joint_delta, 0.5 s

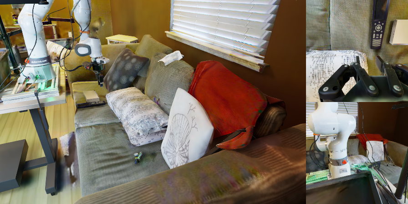R joints 14 37 0 -152 29 190 -20, 347 29 -184, 0 -7 -100, -10 99 -7, 43. Camera 194 -1394 424, 33 81 -48, 92 -38 0

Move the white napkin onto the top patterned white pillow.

R553421404512478439472501
